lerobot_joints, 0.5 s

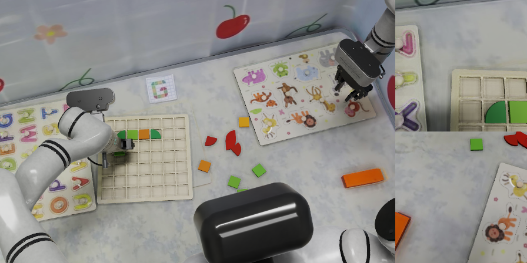R joints 52 68 -119 -34 -90 -92 59, 374 -380 132, -6 16 -98, 94 35 0, 30. L joints -60 -85 147 66 104 54 -217, 423 157 29, 21 -12 -97, -21 -97 8, 24. Camera -47 97 1212, 36 -11 -93, -28 -96 0
{"right_j1.pos": 52.3, "right_j2.pos": 67.8, "right_j3.pos": -118.9, "right_j4.pos": -33.6, "right_j5.pos": -90.0, "right_j6.pos": -91.5, "right_j7.pos": 59.5, "right_grip.pos": 47, "left_j1.pos": -60.3, "left_j2.pos": -85.5, "left_j3.pos": 147.1, "left_j4.pos": 66.1, "left_j5.pos": 103.6, "left_j6.pos": 54.4, "left_j7.pos": -216.8, "left_grip.pos": 37}

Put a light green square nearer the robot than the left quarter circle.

{"right_j1.pos": 52.3, "right_j2.pos": 67.8, "right_j3.pos": -118.9, "right_j4.pos": -33.6, "right_j5.pos": -90.0, "right_j6.pos": -91.5, "right_j7.pos": 59.5, "right_grip.pos": 47, "left_j1.pos": -61.5, "left_j2.pos": -88.0, "left_j3.pos": 146.4, "left_j4.pos": 60.2, "left_j5.pos": 101.9, "left_j6.pos": 54.1, "left_j7.pos": -212.8, "left_grip.pos": 30}
